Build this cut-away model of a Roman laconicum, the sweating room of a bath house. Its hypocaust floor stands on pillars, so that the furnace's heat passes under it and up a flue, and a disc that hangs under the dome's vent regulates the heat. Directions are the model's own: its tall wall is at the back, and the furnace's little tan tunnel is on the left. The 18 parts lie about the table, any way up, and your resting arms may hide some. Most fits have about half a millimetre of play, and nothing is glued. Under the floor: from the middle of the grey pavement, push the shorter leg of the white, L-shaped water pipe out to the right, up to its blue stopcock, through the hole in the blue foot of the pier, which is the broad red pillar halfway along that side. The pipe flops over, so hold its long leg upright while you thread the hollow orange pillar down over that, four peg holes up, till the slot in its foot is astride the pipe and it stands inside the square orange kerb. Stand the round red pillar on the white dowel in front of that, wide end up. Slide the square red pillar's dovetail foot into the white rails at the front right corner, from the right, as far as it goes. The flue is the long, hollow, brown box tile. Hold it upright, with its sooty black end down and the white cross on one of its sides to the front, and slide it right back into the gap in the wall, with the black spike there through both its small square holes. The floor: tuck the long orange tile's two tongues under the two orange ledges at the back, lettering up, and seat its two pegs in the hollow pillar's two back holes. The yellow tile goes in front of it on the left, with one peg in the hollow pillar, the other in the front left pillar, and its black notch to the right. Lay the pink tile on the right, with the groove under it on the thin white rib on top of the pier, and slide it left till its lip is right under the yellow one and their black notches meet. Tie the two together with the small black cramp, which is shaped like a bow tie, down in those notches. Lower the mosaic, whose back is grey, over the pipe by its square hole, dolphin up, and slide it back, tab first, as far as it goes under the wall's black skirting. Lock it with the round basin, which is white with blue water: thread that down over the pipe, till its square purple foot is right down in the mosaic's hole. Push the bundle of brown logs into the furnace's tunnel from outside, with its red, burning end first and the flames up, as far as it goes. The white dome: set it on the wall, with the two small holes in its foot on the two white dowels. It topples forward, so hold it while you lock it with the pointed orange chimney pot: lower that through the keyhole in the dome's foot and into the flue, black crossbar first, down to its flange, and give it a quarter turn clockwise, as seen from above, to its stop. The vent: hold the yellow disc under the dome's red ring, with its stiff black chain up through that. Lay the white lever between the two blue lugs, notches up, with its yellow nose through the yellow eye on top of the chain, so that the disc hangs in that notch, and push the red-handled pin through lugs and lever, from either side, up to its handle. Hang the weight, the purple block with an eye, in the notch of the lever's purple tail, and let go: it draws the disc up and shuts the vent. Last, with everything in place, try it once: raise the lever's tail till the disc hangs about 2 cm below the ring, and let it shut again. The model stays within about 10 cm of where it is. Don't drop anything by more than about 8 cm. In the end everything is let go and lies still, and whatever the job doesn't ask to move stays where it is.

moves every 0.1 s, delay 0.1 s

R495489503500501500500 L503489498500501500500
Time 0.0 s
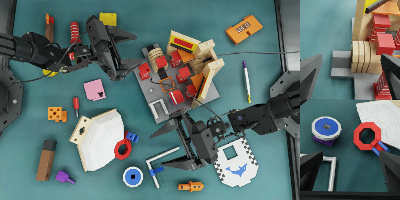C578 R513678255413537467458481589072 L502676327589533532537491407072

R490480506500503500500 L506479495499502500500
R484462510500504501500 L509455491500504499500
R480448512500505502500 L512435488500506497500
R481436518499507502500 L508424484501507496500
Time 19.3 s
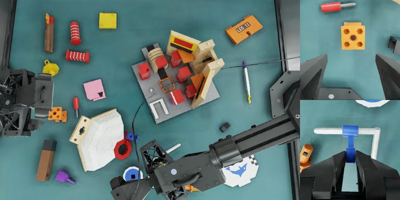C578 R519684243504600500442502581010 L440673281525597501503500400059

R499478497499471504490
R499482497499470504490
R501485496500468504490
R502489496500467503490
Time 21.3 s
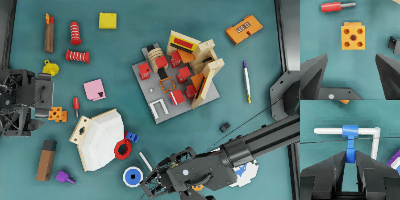C578 R521690243499600500418499443010 L440673281525597501503500400059

R504503497
R503503497
R504503497
R503503497
R503503497
R504502497
R503502496
R503502497
R503502498
R503502497
R504502497
R503502497
R504503497
R503502497
R503503497
R503502496
R503503497
R503502497
R504502497
R503502497
R503502497
R503502497
R503504497
R503506497
R503508497
R504509497
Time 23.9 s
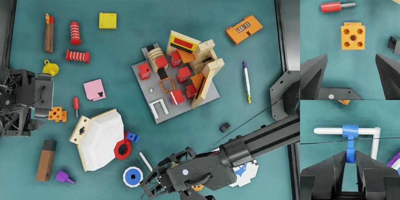C578 R521691243499600500418499443010 L440673281525597501503500400059

R504509497
R504509497
R504509497
R503507497
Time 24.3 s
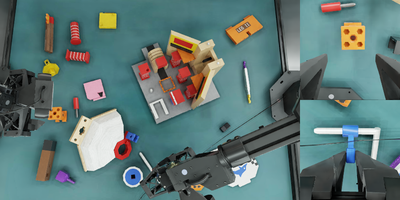C578 R521693243499600500418499443010 L440673281525597501503500400059

R504506498
R503504497
R500500500500500500490
R500500500
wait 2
R500501499500500500516
R501501499500500500516
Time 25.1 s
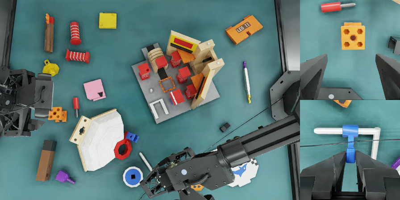C578 R521693243499600500418499443013 L440673281525597501503500400059

R501501500500500500513
hold
hold
hold
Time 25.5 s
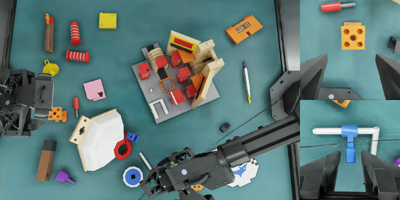C578 R521693243499600500418499443026 L440673281525597501503500400059

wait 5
L504508499
L508516499500499501500
L506515499
L504516501
L503516501
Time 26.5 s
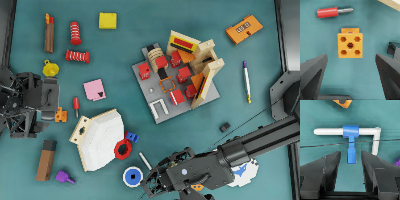C578 R521693243499600500418499443026 L443676280525597500502500400059

L503515502
L502511502
L500511502
L500511502
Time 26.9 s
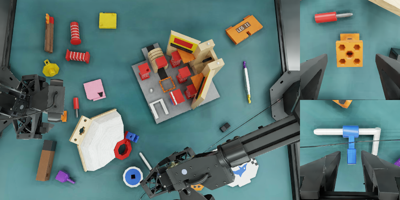C578 R521693243499600500418499443026 L444680280525597500502500400059

L500511502
L500509502
L499509503
L498509503
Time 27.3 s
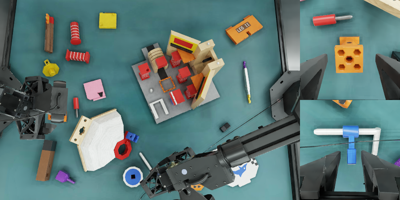C578 R521693243499600500418499443026 L445682280525597500502500400059

L499506502
L498504502
L498503502
L497503502
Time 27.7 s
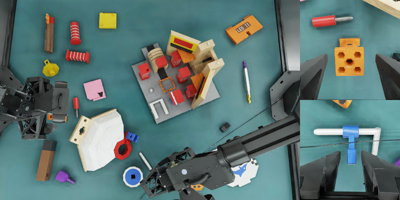C578 R521693243499600500418499443026 L445683280525597501502500400059

L497503502
L497503502
L497503502
L497503502
L498503501
L497503502
L497503502
L498502502
L498502502
L497503502
L498502501
L498502502
L498502501
L497503502
L497503502
L497503501
L497503502
L498503502
L497503502
L498502502
L498502502
L498502501500498501460
L498502501500498500460
L498502501500499501460
L498502501500500501468
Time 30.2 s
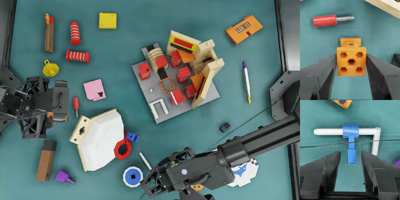C578 R521693243499600500418499443026 L445683280525597501504500400033

L497503501500500501468
L497503501500500501468
R500489500 L498492501
R500479500 L498482501
R499471501 L502470501
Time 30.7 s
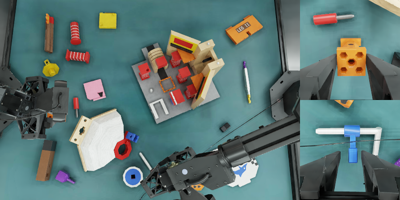C578 R522691244500600500418500443026 L444682280523597501503500400034

R497467501 L504465500500499498490
R499462508499502503500 L512457499
R501459516498504505500 L519451497500498498490
R506452530497506508500 L532450493
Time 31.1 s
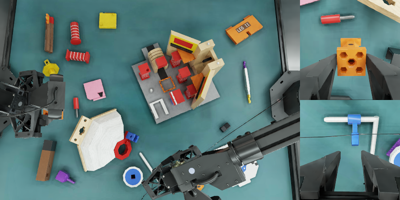C578 R522678245497600499417496444026 L448668280524597502505501400034

R512449540496508510500 L541453490500498499490
R520449546496509511500 L552460487
R524452547496509511500 L559465484
R531457545497509511500 L564476482500499499490
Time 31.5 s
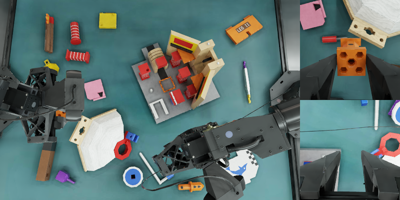C578 R528658260482598494414482453026 L465654276524597502507501400034

R534462544497510511500 L566484482
R538468542497510511500 L569497482
R540473541498510511500 L570505482499499498490
R538482535498509510500 L567517483
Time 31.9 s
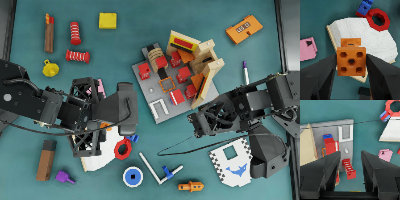C578 R541642275465594493413465465026 L488654269523597503507501400034

R534489530499508508500 L565523483499499497490
R526497521499506505500 L555530487499499497490
R519502516499505503500 L546533490499499497490
R508507508 L532531493
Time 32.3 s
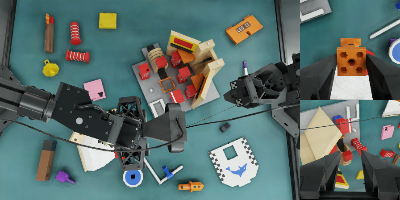C578 R553636284454589494415454473026 L508668263523597502507501400034

R500509504 L522527496499499497490
R496511501501501497500 L513520499499499497490
R496511500501501497500 L509515500499499497490
R495510500500500497500 L505512502
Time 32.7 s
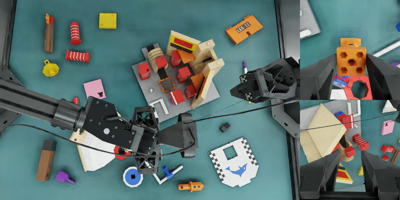C578 R554636285453588495416453474026 L513679261524597502507500400034

R495510499500500496500 L501513502
R495510499500500496500 L500505503
R495510499500500496500 L501498503
R495510499500500496500 L500495503
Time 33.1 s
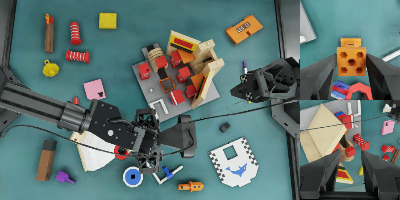C578 R554636285453588495416453474026 L513683261524597502507500400034

R495510499500500496500 L500495503
R495510500500500497500 L500495503
R495510499501500497500 L500495503
R494511499501500496500 L499495503
R495510500500500496500 L499496502
R495510499500500496500 L500495503
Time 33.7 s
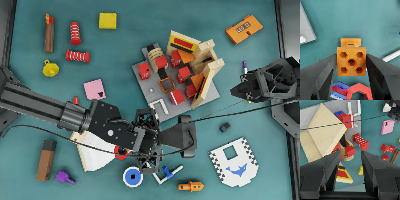C578 R554636285453588495416453473026 L513683261525597502507500400034

R495510499500500496500 L500495503
R494511500501501496500 L500495503
R494510500500501497500 L499495503
R495510499500500497500 L500495503
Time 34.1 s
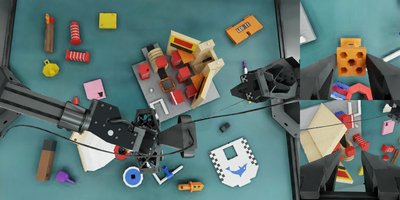C578 R554636285453588495416453473026 L513683261525597502507500400034

R495510499500501497500 L500495503
R495511499500500496500 L499496503
R495510499500500496500 L499496503
R495510499500500496500 L500494503
R495510500501500496500 L499496503
R495510500501500496500 L499496503
R495510499500500496500 L500495503
R494510499500500497500 L499495503
R494510499500500497500 L499495503
R494510499500500496500 L499495503
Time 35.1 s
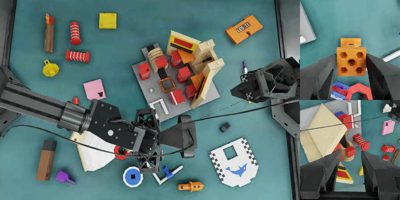C578 R554636285453588495416453474026 L513683261525597502507500400034

R495510499500500496500 L499495503
R495510500501500496500 L499495502
R494510500501500496500 L499497503
R495511500501500496500 L500498503
R495510499500500497500 L500501503
R494509499500500497500 L499503503
R495510499500500496500 L500500500500500500490
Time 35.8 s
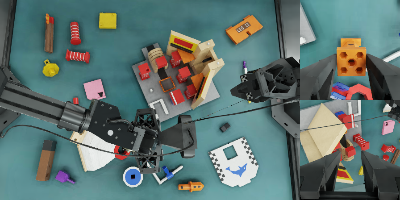C578 R554636285453588495416453473026 L514683261526597501507500400034

R495510499500500496500 L500500500
R495510499500500496500 L499500501
R494510499500500497500 L499498501
R494510500500500497500 L499497501
R495510499500500496500 L500496501
R495510500501501496500 L500496500
